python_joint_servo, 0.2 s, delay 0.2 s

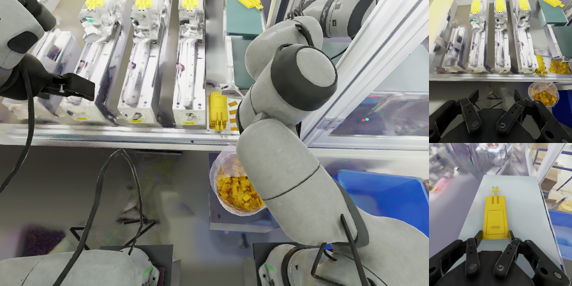R joints -145 -74 97 -87 48 125 44, 686 -585 222, 4 -61 -79, -100 -8 0, 68. L joints 4 -63 5 -162 3 126 8, 349 290 381, 46 1 -89, -3 -100 -3, 88. Camera 49 0 719, 48 -3 -88, -2 -100 2
right.servo_j([-2.530, -1.292, 1.702, -1.515, 0.836, 2.185, 0.774])
right.gripper.move(0.068)
left.servo_j([0.069, -1.097, 0.091, -2.820, 0.046, 2.200, 0.135])
left.gripper.move(0.088)

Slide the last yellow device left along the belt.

right.servo_j([-2.483, -1.317, 1.672, -1.496, 0.811, 2.089, 0.903])
right.gripper.move(0.055)
